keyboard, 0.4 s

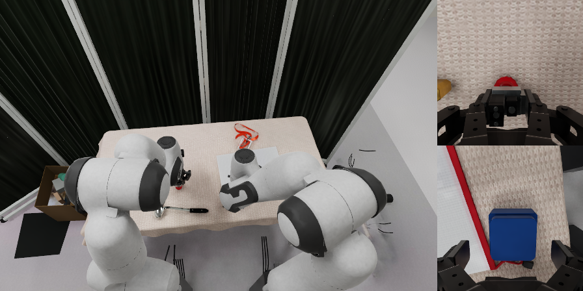R 88 1078 466, 0 100 0, -9 0 -100, 85. L -189 1109 543, 0 100 0, 99 0 11, 32. Camera 1156, 0 83 56, 100 0 0

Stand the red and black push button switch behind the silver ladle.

R> d1 f11 s1 L> z29
